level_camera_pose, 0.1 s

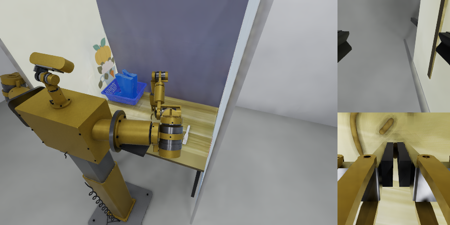R -98 960 964, 0 100 1, 99 0 -12, 5. L -763 830 1047, -1 100 -2, 94 0 -33, 91. Camera 995, 0 69 72, 100 0 0
R476740491500600501599500488005 L309708512499600498594500467091

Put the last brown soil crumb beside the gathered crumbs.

R475740491501600500599499489002
